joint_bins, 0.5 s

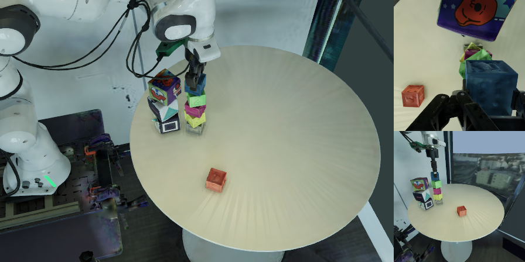R joints 4 1 2 -121 0 119 43, 536 61 254, -3 0 -100, 57 82 -2, 50. Camera 324 -791 1216, 14 56 -81, 97 -24 0

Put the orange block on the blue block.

128 128 128 128 128 127 128 254
